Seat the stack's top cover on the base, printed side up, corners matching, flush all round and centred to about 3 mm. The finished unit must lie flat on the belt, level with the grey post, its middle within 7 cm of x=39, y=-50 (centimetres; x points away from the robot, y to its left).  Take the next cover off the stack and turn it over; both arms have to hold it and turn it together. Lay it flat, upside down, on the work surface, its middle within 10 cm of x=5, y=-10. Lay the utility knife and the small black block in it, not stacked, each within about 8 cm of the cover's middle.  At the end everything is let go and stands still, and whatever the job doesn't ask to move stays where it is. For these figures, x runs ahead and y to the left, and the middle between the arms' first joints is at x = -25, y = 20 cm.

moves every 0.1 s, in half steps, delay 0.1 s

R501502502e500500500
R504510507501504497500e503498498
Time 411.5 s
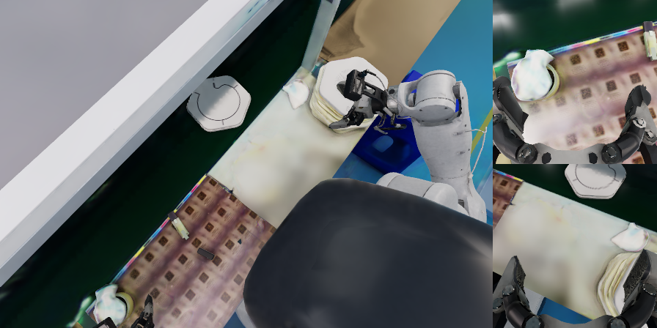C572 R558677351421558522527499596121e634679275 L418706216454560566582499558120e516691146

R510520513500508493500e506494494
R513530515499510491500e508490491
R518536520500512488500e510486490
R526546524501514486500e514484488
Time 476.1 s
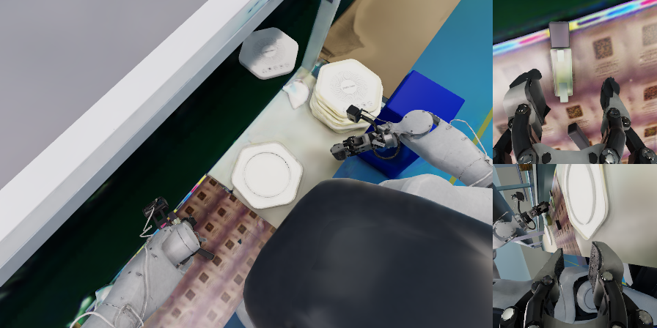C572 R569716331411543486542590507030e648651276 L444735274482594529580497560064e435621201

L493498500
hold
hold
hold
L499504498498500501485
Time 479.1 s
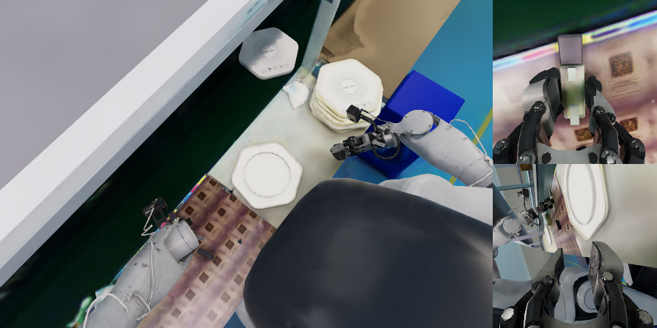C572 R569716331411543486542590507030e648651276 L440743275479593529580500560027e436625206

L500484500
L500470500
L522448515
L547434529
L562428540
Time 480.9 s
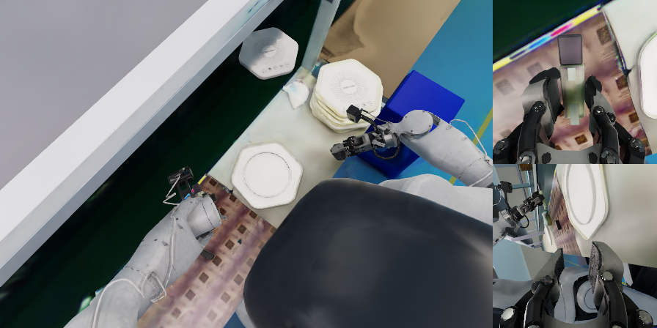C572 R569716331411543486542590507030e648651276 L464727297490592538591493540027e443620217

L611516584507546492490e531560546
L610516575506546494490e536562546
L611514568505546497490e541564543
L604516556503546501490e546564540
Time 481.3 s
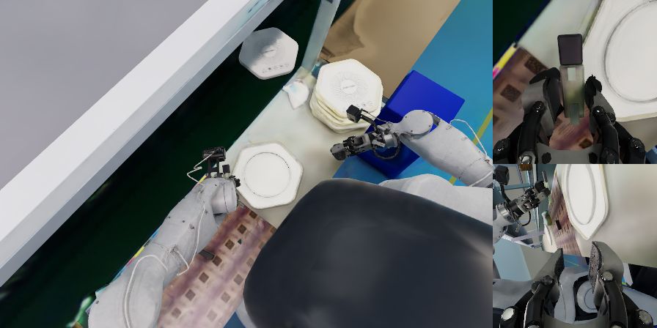C572 R569716331411543486542590507030e648651276 L486730313507590543599489506027e449631226

L593516545499542503490e549562536
L579518537499536505490e551558533
L565518529498532508490e551554528
L553518520496528509490e548548523
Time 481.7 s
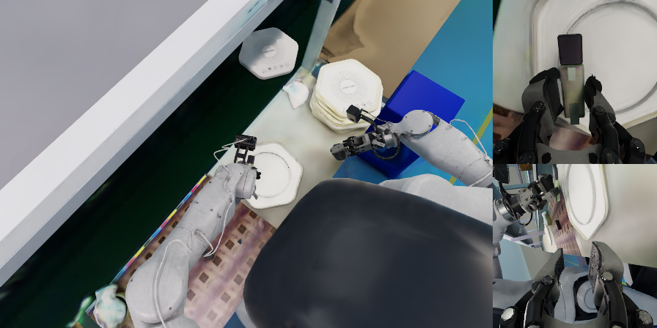C572 R569716331411543486542590507030e648651276 L503733321516591539597494476027e459642233

L541516515495522507490e545540518
L529514511495516507490e538532513
L517512506497510506490e528522509
L511508503498506504490e516514504
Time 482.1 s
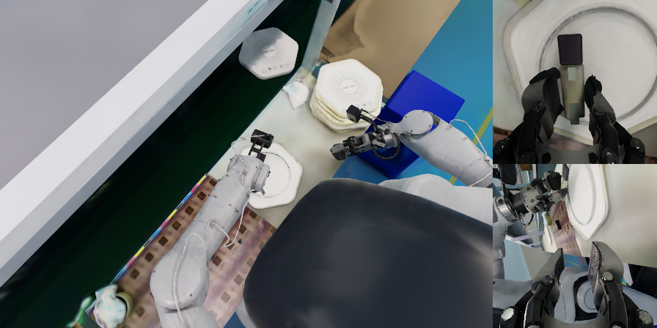C572 R569716331411543486542590507030e648651276 L510736324515593534592500461027e467650237

L504504500e508506502
hold
hold
hold
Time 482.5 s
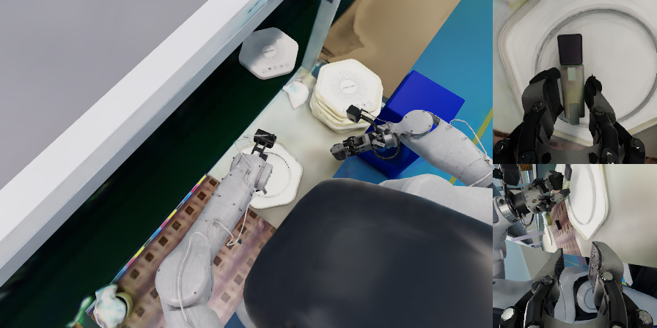C572 R569716331411543486542590507030e648651276 L511737324514593533591500459027e469651237

hold
L500504500
L500510500
L500512500
L500514500
L500512500
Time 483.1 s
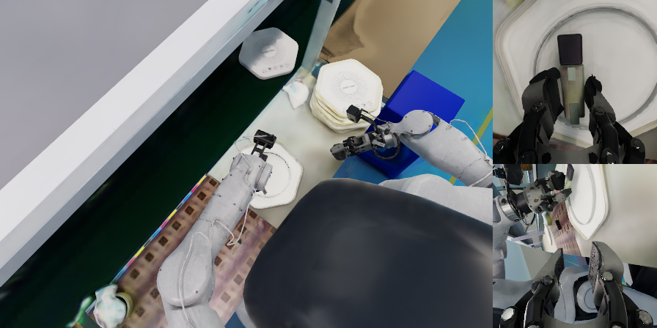C572 R569716331411543486542590507030e648651276 L511738324514593533591500459027e469652237

L500508500
L500508500
L500512500e504518495
L500514500e506520494
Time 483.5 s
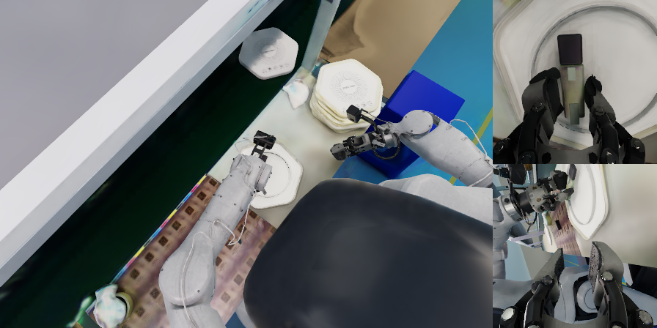C572 R569716331411543486542590507030e648651276 L511740325514593533591501459026e470653237

L502512499
L497510499
L500510500
L503510501
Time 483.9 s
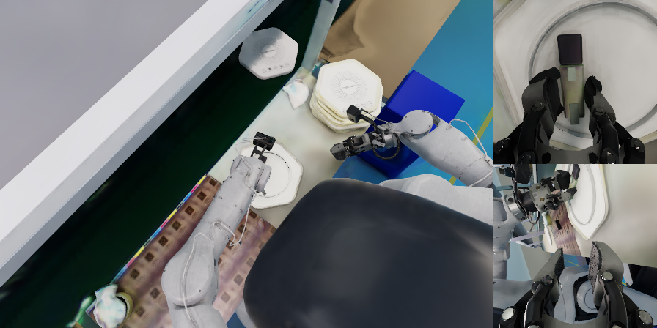C572 R569716331411543486542590507030e648651276 L511742324514593533591500459026e471655237

L500506500
L500500500
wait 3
L500500500500500500518
L500500500500500500518
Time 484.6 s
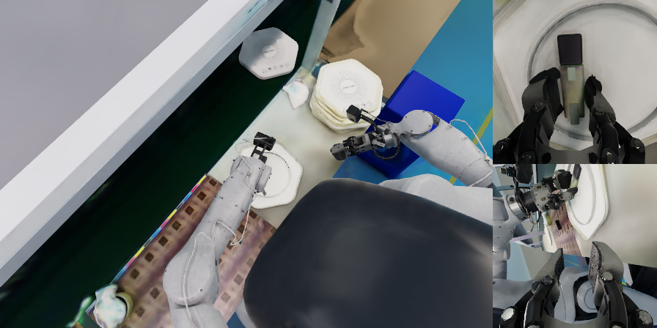C572 R569716331411543486542590507030e648651276 L511743325514593533591500459027e471656237

L500500500500500500515
hold
L500480500
L500460500
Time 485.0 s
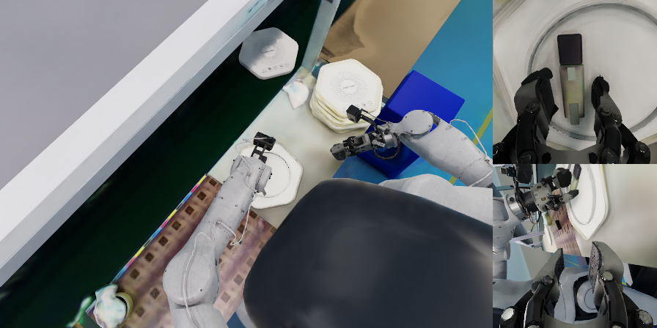C572 R569716331411543486542590507030e648651276 L511743324514593532591500459043e470655236

L477438488
L455428470
L441424462e424472456
L446422462e432472454
